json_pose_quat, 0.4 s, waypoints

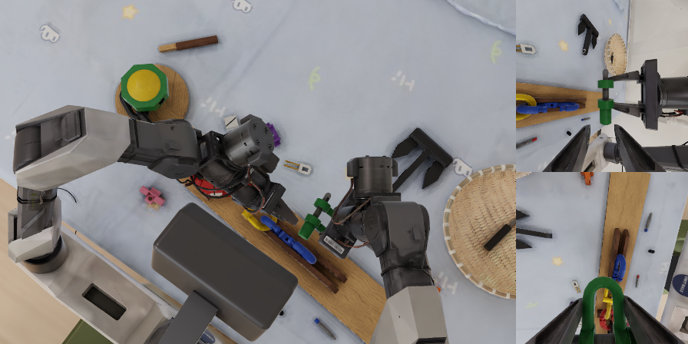R 319 -89 193, -7 26 -96, -100 -4 6, 46. L 278 -18 230, 2 -81 -59, 10 -58 81, 31. Camera 167 -38 1190, 15 11 -98, 58 -82 0
{"right": {"position": [0.319, -0.089, 0.193], "rotation": [0.069, -0.711, 0.689, 0.118], "gripper": 0.046}, "left": {"position": [0.278, -0.018, 0.230], "rotation": [0.453, 0.890, 0.048, -0.014], "gripper": 0.031}}

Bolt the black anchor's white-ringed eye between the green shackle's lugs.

{"right": {"position": [0.319, -0.087, 0.190], "rotation": [0.065, -0.712, 0.689, 0.121], "gripper": 0.001}, "left": {"position": [0.279, -0.025, 0.230], "rotation": [0.457, 0.888, 0.045, -0.019], "gripper": 0.032}}
